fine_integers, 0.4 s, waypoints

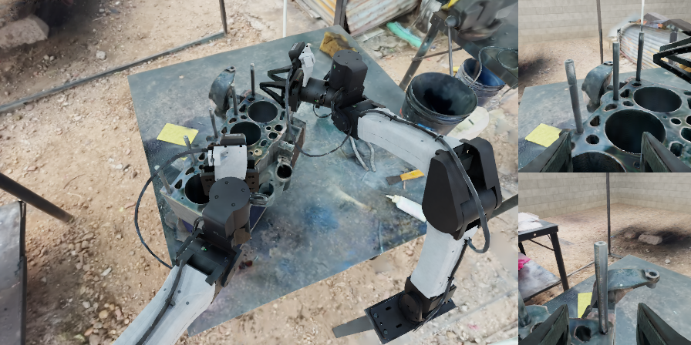R 557 -163 303, 71 71 -5, 71 -71 0, 45. L 394 -7 312, 96 -29 -6, -29 -96 -1, 44. Camera 47 69 773, 50 -20 -84, -37 -93 0
55738,-16269,30294,-18109,-7473,-17177,4467,39352,-715,31180,21372,-3280,20099,4430

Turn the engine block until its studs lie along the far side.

55784,-16304,30186,-18128,-7407,-17132,4488,47306,-5866,30766,22940,127,21878,4502
